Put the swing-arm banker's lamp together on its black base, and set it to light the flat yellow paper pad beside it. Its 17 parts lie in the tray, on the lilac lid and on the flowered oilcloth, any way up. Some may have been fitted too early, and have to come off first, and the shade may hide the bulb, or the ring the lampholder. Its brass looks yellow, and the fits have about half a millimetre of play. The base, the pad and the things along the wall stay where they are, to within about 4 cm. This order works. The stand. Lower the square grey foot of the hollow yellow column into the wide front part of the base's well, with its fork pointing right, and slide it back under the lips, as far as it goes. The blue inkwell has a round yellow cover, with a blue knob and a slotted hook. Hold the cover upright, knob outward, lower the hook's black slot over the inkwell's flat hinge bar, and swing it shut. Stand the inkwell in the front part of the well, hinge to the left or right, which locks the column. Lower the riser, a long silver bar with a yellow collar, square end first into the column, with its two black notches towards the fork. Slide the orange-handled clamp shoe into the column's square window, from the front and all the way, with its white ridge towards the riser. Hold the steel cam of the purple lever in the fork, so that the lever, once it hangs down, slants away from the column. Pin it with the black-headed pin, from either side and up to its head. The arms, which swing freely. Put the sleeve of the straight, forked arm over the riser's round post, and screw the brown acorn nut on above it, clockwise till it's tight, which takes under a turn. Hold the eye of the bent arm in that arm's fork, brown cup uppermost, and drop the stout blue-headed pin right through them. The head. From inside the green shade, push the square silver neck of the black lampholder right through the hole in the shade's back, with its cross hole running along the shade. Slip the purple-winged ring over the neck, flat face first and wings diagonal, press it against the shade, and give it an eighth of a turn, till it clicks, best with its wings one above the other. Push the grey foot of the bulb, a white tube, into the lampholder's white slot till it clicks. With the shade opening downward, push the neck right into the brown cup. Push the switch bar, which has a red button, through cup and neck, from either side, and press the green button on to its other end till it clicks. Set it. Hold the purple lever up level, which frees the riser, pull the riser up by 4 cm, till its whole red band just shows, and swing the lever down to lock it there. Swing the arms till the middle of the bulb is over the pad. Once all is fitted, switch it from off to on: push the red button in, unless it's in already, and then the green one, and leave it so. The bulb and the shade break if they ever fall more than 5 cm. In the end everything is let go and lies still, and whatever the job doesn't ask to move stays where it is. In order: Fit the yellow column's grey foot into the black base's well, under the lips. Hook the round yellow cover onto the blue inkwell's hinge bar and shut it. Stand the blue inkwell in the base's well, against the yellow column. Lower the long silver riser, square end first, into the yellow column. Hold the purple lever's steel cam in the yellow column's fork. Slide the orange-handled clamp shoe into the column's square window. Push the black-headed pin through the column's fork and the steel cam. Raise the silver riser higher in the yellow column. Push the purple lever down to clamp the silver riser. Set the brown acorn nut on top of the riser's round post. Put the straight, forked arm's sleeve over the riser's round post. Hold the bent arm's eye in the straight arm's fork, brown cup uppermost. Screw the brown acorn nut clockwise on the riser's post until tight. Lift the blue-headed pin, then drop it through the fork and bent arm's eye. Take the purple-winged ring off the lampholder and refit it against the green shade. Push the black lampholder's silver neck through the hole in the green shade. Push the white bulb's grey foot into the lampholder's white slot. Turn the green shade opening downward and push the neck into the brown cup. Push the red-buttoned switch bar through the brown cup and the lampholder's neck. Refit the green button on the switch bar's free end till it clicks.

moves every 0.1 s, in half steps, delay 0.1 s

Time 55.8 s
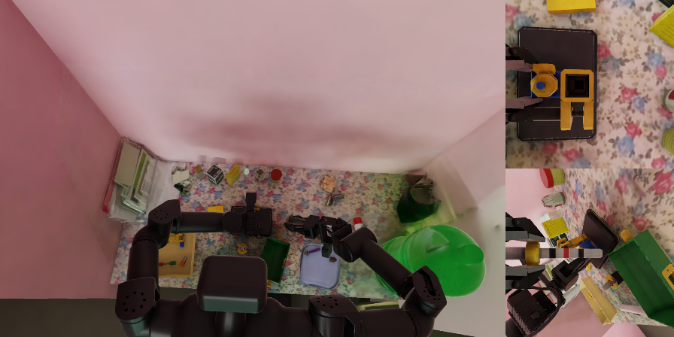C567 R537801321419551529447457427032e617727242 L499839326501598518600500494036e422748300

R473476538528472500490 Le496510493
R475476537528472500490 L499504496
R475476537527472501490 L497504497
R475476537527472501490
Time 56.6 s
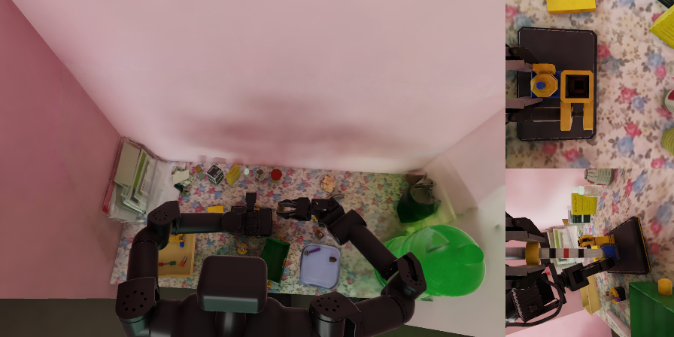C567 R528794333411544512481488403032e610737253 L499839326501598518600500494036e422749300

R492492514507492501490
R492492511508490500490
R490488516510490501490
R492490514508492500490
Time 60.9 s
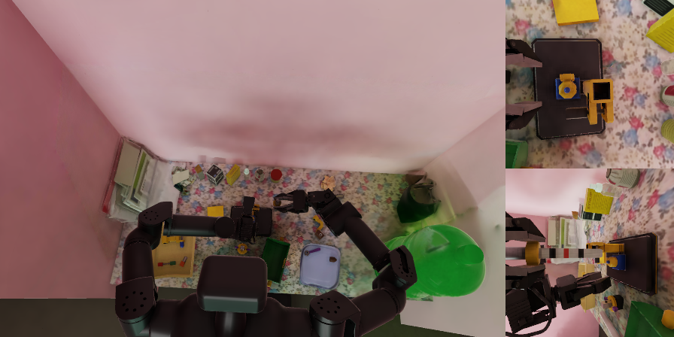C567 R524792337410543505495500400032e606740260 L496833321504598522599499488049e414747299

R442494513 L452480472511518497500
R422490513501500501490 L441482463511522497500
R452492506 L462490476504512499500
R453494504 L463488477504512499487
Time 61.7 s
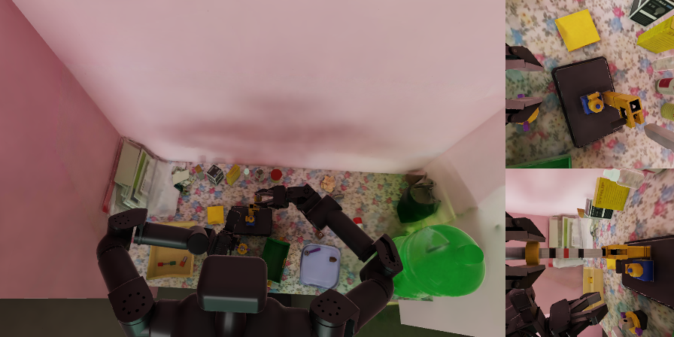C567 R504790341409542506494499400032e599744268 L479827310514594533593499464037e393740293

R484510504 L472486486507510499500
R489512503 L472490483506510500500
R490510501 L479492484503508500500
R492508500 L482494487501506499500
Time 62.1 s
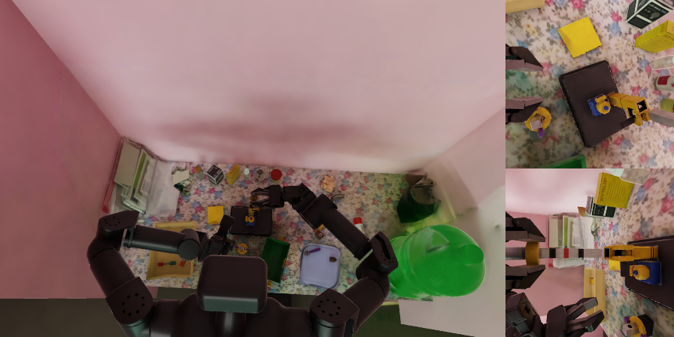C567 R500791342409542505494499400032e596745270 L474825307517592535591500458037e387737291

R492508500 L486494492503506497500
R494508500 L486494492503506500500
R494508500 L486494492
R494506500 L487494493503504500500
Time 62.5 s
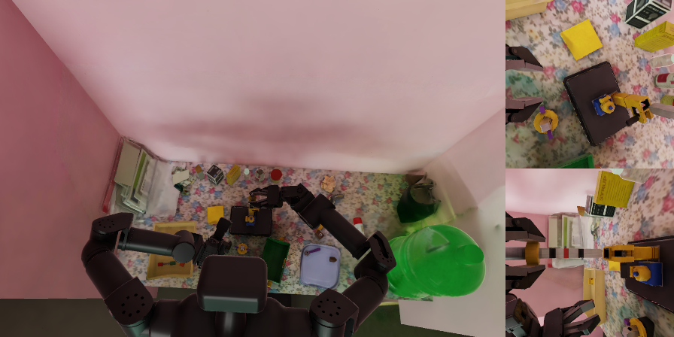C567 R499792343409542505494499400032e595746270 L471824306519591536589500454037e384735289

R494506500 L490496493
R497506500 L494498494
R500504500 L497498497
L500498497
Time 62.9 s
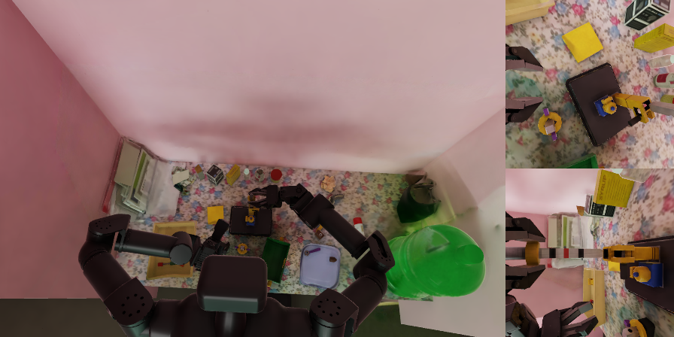C567 R498792343409542505494499400032e595746271 L469824305519591537588501453037e382735287

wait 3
R500504497501500501490
R499506496
R499510496501502501490
R500510497
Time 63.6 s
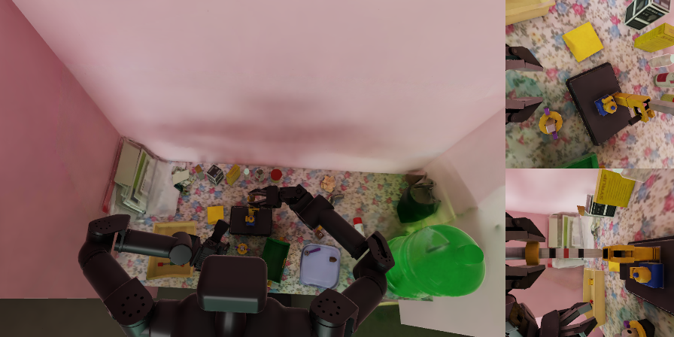C567 R498793342409541506494500400032e595747270 L469823304519591537588500453037e382735287

R501510496
R501508499
R503508500
R500510500
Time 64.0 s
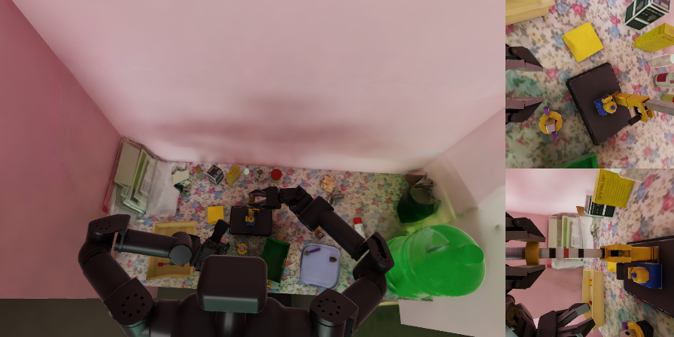C567 R498794342409540507493501400032e595747270 L469823304519591537588500453037e382735287

R499510499
R497510497
R499512499
R499514499
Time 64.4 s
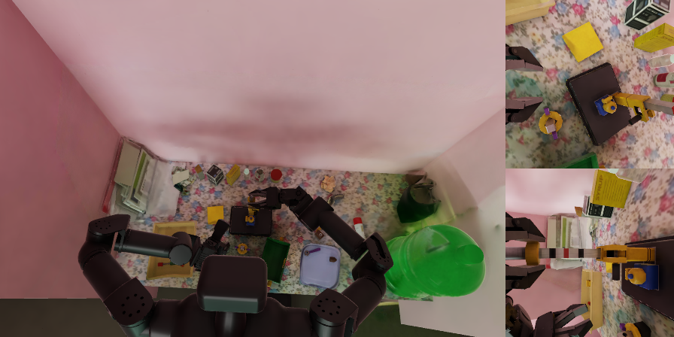C567 R498796342409540507493501400032e594748270 L469823304519591537588500453037e382735287

R500518497
R500516497
R500514497
R497514497
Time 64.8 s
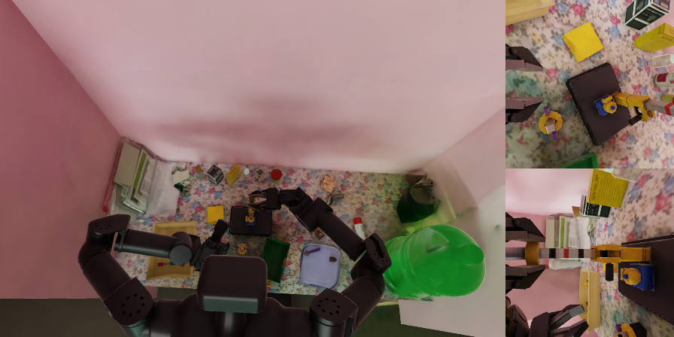C567 R498799342409540507493501400032e593749270 L469823304519591537588500453037e382735287

R497516497
R500516497
R500516497
R499516499
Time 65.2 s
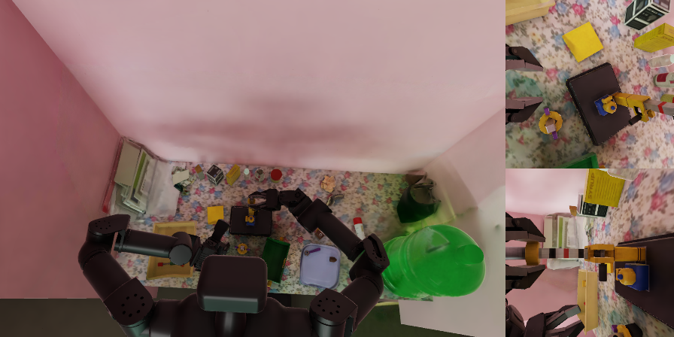C567 R498801342409540507493501400032e592750270 L469823304519591537588500453037e382735287

R499514499
R500514497
R500516497
R500518497
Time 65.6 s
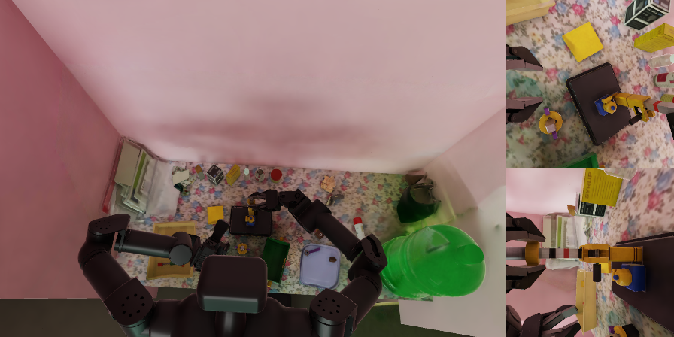C567 R498803342409540507493501400032e591751270 L469823304519591537588500453037e382735287

R499518499
R499516499
R499516499
R501516499
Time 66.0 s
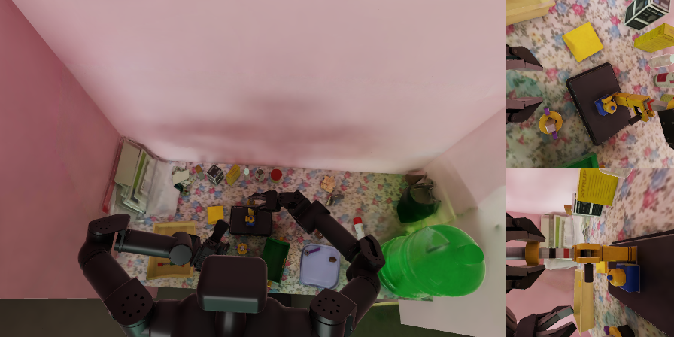C567 R498806342409540507493501400032e590752270 L469823304519591537588500453037e382735287

R501516499
R499516499
R499516499
R499516499
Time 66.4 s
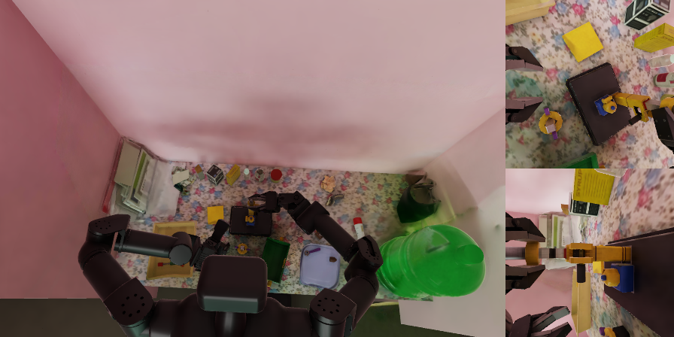C567 R498809342409540507493501400032e589753270 L469823304519591537588500453037e382735287

R501516499
R501516499
R500516500
R499516499
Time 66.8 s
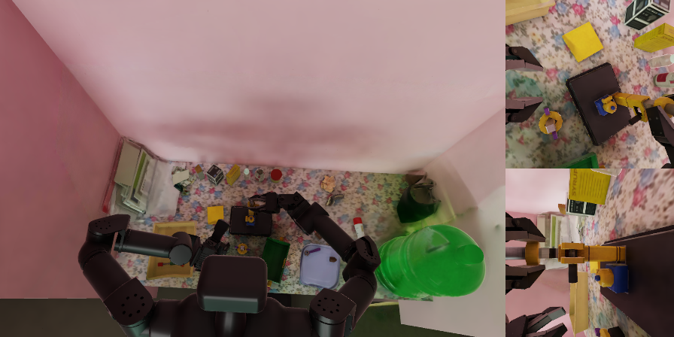C567 R498812342409540507493501400032e588754270 L469823304519591537588500453037e382735287

R499516499
R500516500
R500514500
R501514499
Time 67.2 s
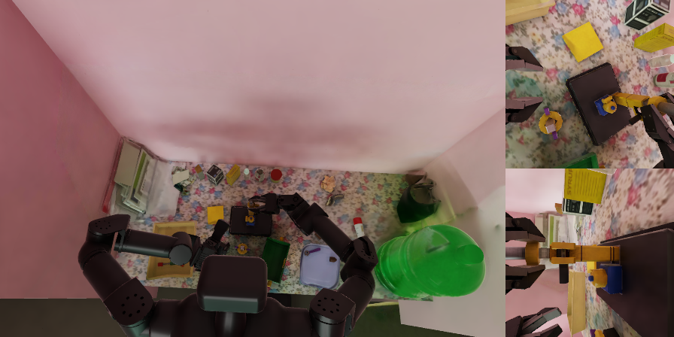C567 R498815342409540507493501400032e586755270 L469823304519591537588500453037e382735287

R500514497
R499516499
R499510499
R500504500
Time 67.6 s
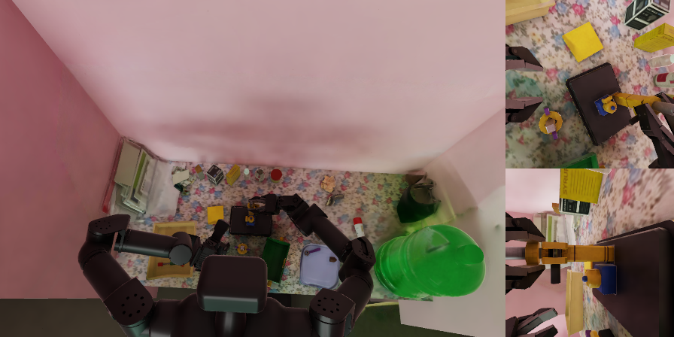C567 R498817342409540507493501400032e585756270 L469823304519591537588500453037e382734287

hold
hold
R499500499499500501514 L475484506507498504491
R499500499499500501512 L449468509514494508491
R499498499500500500511 L435462509516492510494
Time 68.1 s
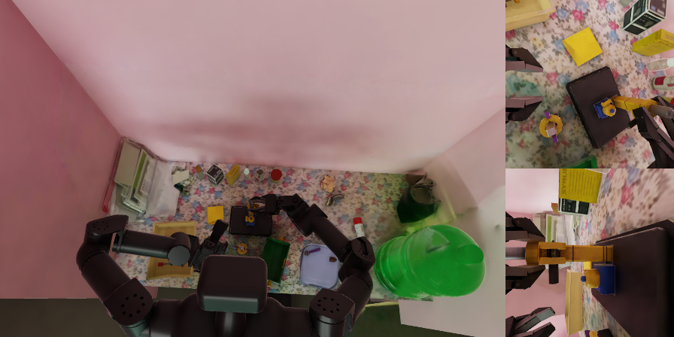C567 R498817342409540507493501400037e585756270 L466821305517590540589504454032e380733286

R501500499 L459476504508494506500
R528490494497502500500 L456480501504494510500
R558482493494504500500 L442476499504494516500
R565482494494504497500 L438478497504496516500
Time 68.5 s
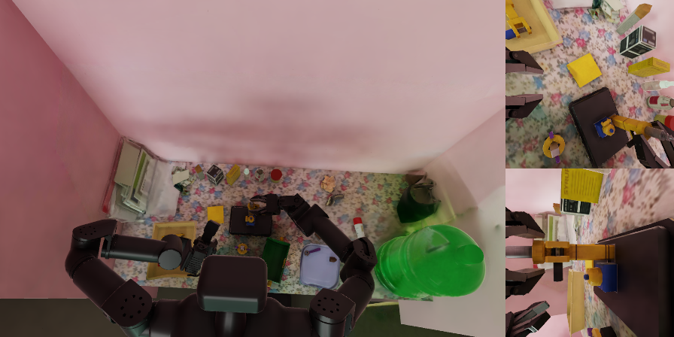C567 R501815342409540507492500400043e587755269 L455816306508588547590514458029e374730281

R552494487484514496500 L453498487490500518500
R545500483475524497500 L465518476477504523500
R544506476472526497485 L474526475473506521500
R541510476472526497485 L476532473472506520500
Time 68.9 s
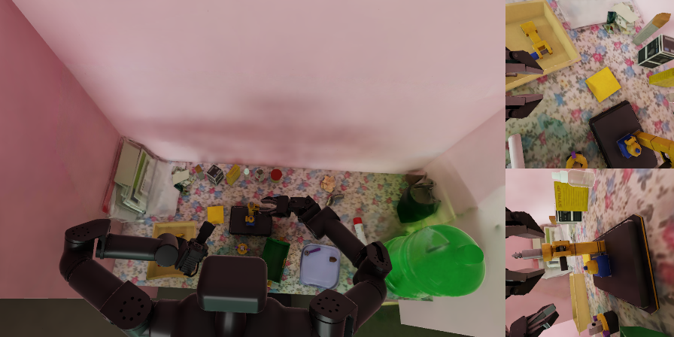C567 R511814340411543513480487403041e596750265 L446817301495593536587522456029e372726280

R534510477475522497489 L466532469475504511500
R528508480477520497500 L458530463480500503500
R525506483480518497500 L450526459483496500500
R524506484482516496500 L448522459486492494500
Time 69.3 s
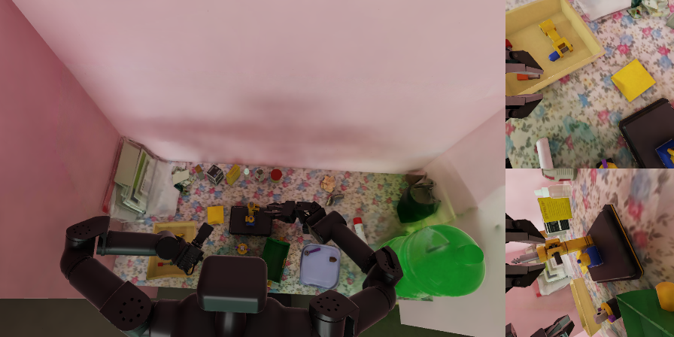C567 R518816336414547519464471411029e601747260 L439823293490597520585519451029e372725280

R525506486482516496500 L442520459490488487500e453478434
R525506486482516499500 L438520455491486486500
R517504489489510500500 L458512472496490493500
R520506486486514497500 L460520475496492493500
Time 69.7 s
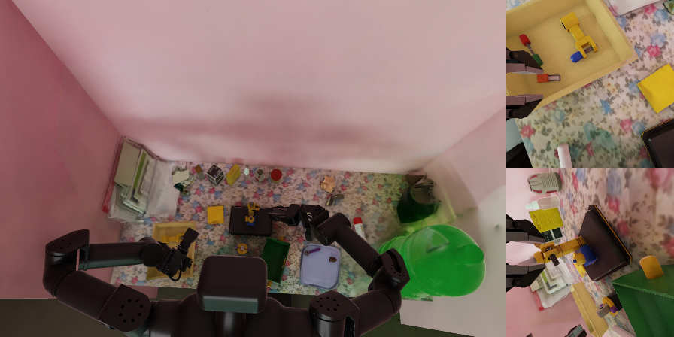C567 R522817334417551523454461421029e604744257 L427827285497599512590508456029e363721267

R528508483477520497500 L459534470493492487500
R527506484482516499500 L456532470493492493500
R527508484480518497500 L477514486
R532510479473522496500 L496504496
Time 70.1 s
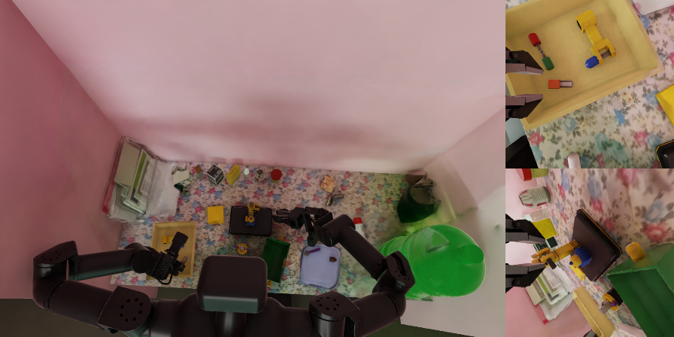C567 R527818331421556526443451434029e607742254 L422832281503600509591501460029e360720260

R540510477470526496500
R540508477473526496500
R538510476472526497500
R538510476470526496500
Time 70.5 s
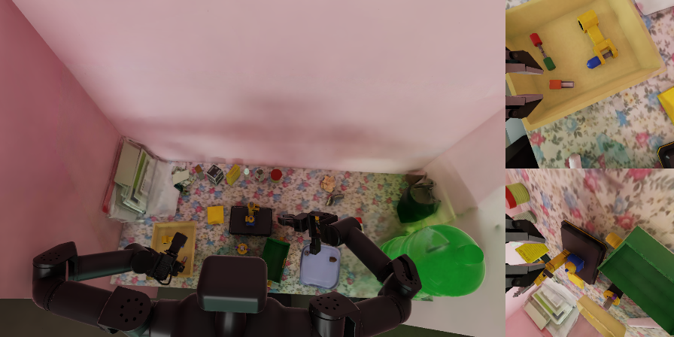C567 R535820327428563528431441458029e609739252 L422832281503600509591501460029e360720260

R540510477470526496500
R541510479470526496500
R541512479470526496500
R541510479472526497500
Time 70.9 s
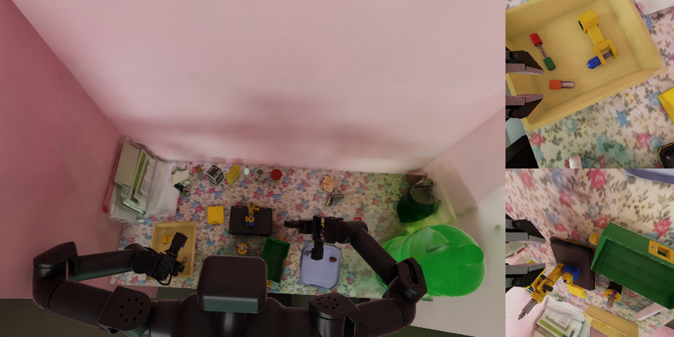C567 R542822323435571527424436485029e611737250 L422832281503600509591501460029e360720260

R542512477473526496500
R542512477472526494500
R541512476470526496500
R540510477470528496500
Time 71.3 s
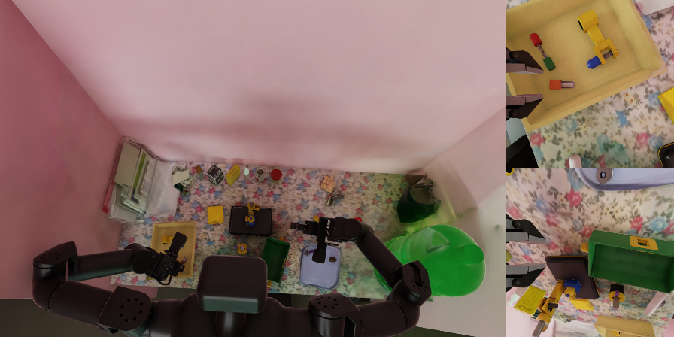C567 R549823319442578524423438513029e613735248 L422832281503600509591501460029e360720260

R541512476470528496500
R541512476470526496500
R541512476470526496500
R540512474472526497500
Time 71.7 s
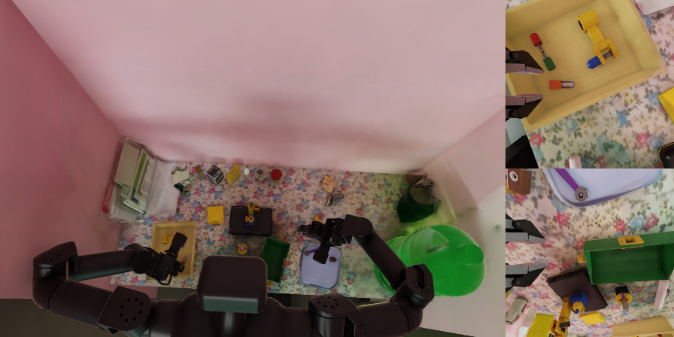C567 R557825315448584517426446541029e614734246 L422832281503600509591501460029e360720260

R540514474470528496500
R541514473470528496500
R540512474470526496500
R542512474470526496500
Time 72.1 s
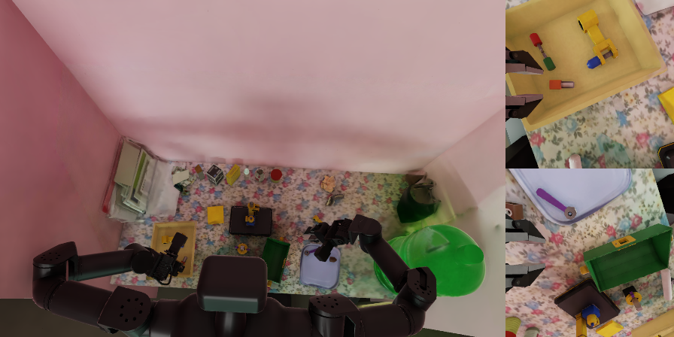C567 R564827311453588509436459565029e614732245 L422832281503600509591501460029e360720260

R538510476472526497500
R540512474470526496500
R540512474470526496500
R538510476472528497500
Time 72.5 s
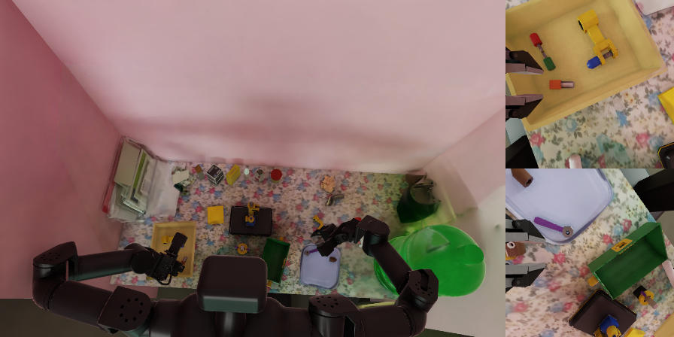C567 R572829307455590499449476583029e615732244 L422832281503600509591501460029e360720260

R525508483483516497500
R521508484486512497500
R523506483482516499500
R524506484482516499500
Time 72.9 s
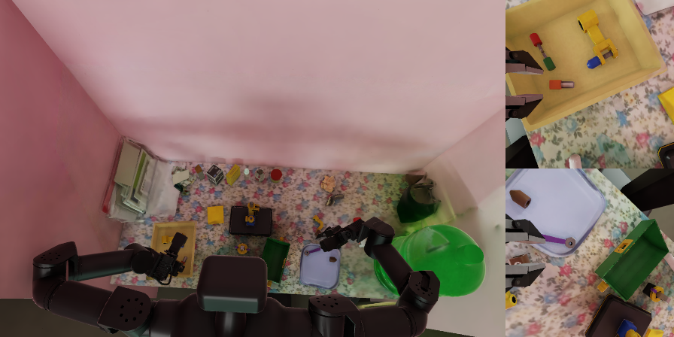C567 R576830304456590493460488591028e615732243 L422832281503600509591501460029e360720260

R517504489489510497500
R508508491493506499500
R503510489492506500500
R504514487492508500500
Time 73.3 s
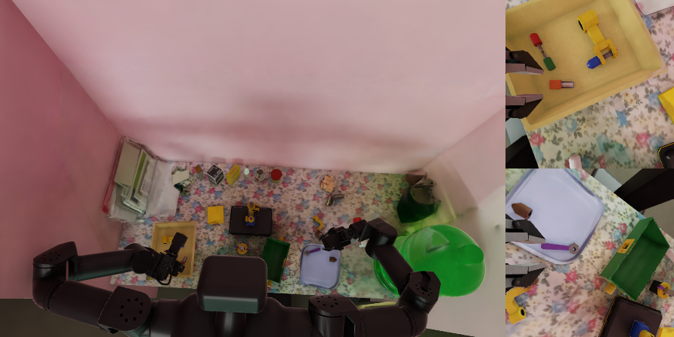C567 R579831303457590490465494594028e615732243 L422832281503600509591501460029e360720260

R503514489492508500500
R504514490490506499500
R503512492493504499500
R499506496
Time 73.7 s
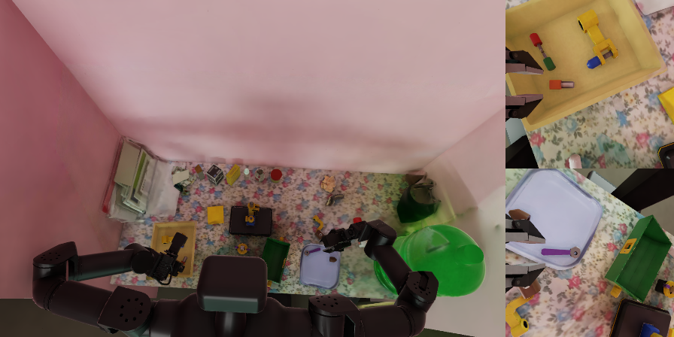C567 R580834301457589487470500595028e614733244 L422832281503600509591501460029e360720260

hold
R497500497
R497500497
R497500497
R497500497
R497500497
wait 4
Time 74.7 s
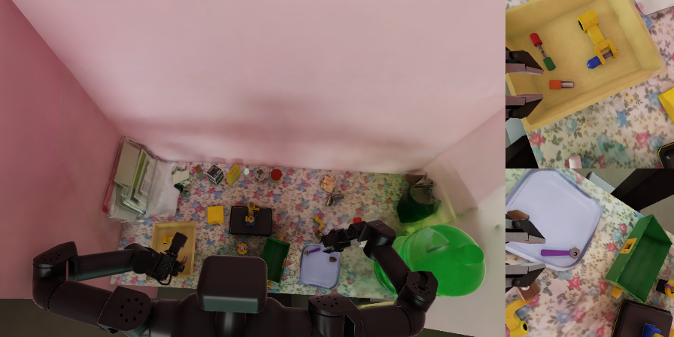C567 R580834301457589487471500596028e614734244 L422832281503600509591501460029e361720261

hold
R490520496 L500524503
R484536493 L501542504
R480542489 L501546499497500500500
R489528494 L501530496
R490520496 L500524497
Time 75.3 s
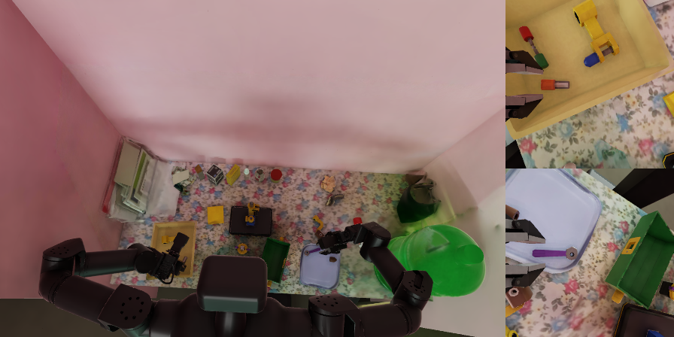C567 R577840299457589487471500596028e613737244 L422839282503600509592501460029e362723264

R493518499 L499524499
R492520497 L499522499
R494516497 L500518497
R494514497 L501516499
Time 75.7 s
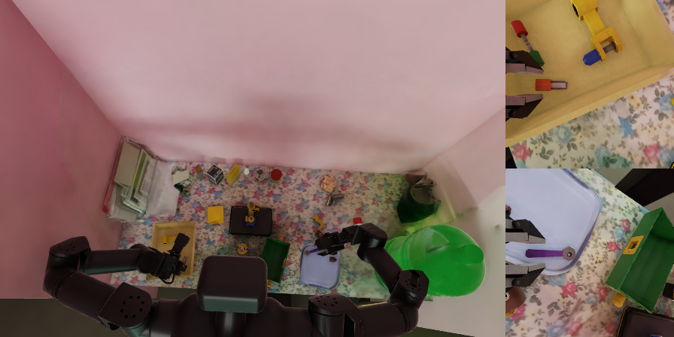C567 R575843299457589487471500596028e612739245 L422844282503600509592501460029e364725267

R497510500 L500510497
R497510500 L499510499
R496512499 L500512500
R494512497 L500514500
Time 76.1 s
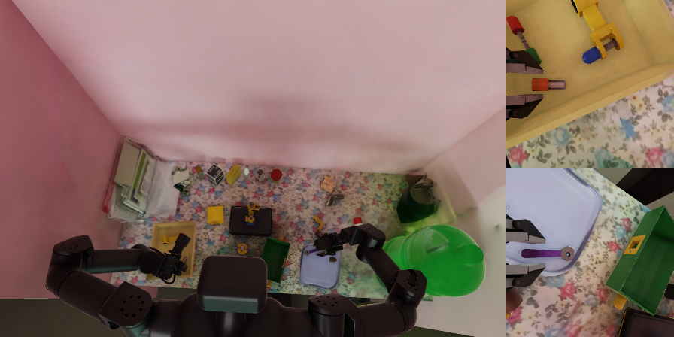C567 R574845299457589487471500596028e611740245 L422845282503600509592501460029e365726268

R499508499500500500471 L501508499
R500504500500500500471 L500504497
R500502500500500500483
R500502500500500500488
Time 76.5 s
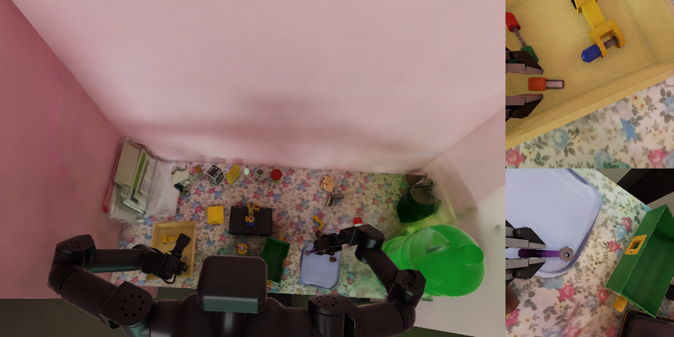C567 R574846298457589487471500596013e611740245 L422847282503600509592501460029e365727269

R500502500500500500488
R500502500500500500488
L500500500499500499472
L500500500499500499472
L497500500500500500483
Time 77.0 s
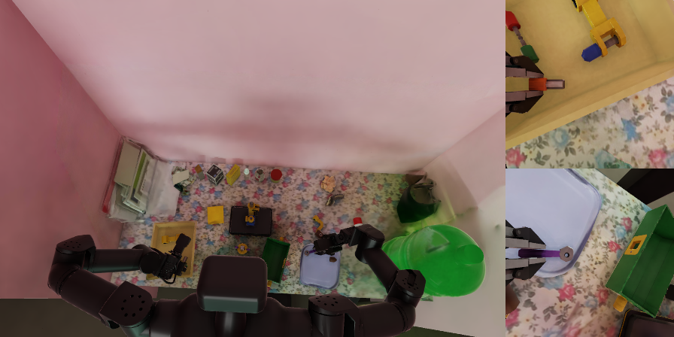C567 R574846298456589487471500596013e611741245 L422847282504600508592500460018e365727269

L497498500500500500483
L497498500500500500483
hold
hold
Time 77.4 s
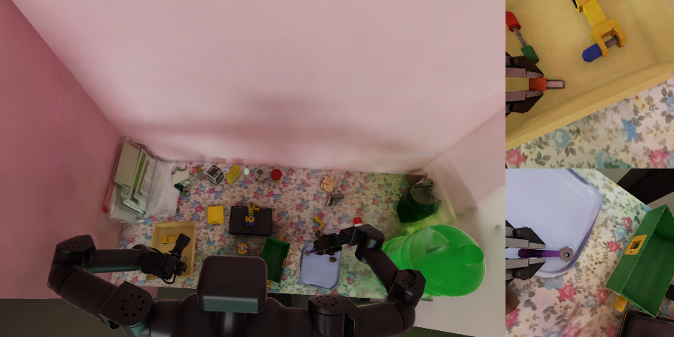C567 R574846298456589487471500596013e611740245 L422847282504600508592500460018e365726268

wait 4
R497474503503500500490 L501470501
R496446504 L500440503
R484444521518502501490 L506426511
R472458534533504501490 L510426518501498496490
R468476524531502503490 L533454535497496486490
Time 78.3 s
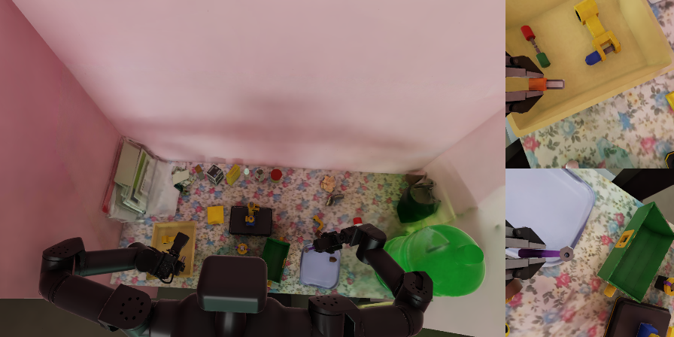C567 R571838302456590496473491596013e614735242 L423836281504600507591499459018e362722265

R472486520525502503490 L548480551493494479490
R475490520524502501490 L554492556491494477490
R475490520524502501490 L555494555493494479490
R475490520524502501490 L558496552494494477490
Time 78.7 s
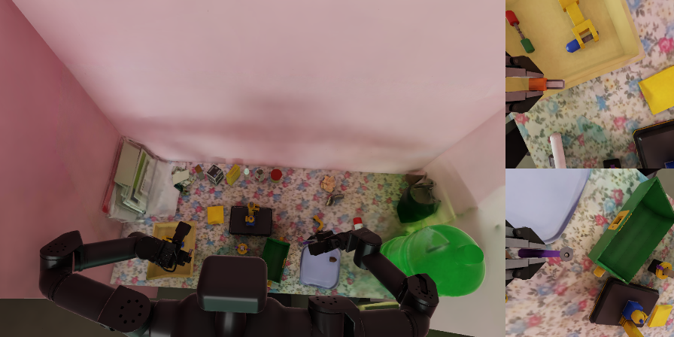C567 R565835307455588515475471592013e616731239 L432831289519598501592483464018e363720268

R475490520524504501490 L559498551493494476490
R475490520524504501490 L561490544493492479490
R476490518524502501490 L565484537494490480490
R476490518523502500490 L569480532496490479490
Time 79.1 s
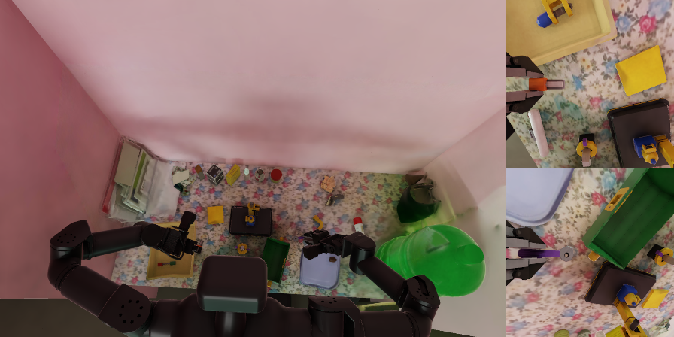C567 R560834312454583532478455586013e616731238 L445830298535594497589466470018e367722275

R483494509514500500490 L544488521497492486490
R480494509514500503490 L544482513497492486490
R477494517520502503490 L557472508496490484490
R470492518521502501490 L569464510496488482490
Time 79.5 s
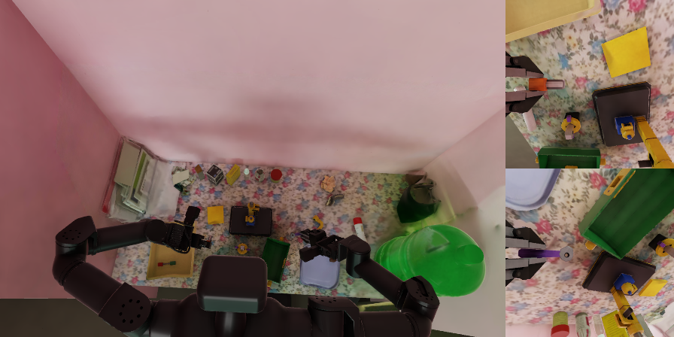C567 R556832316455577545480441579013e616732237 L457825302547588497586454479018e370723278

R477494511516502501490 L550476507499492487490
R475492514518502501490 L550482510499494482490
R469492523525502503490 L562478514496490473490
R469492517521502504490 L552484515494490477490
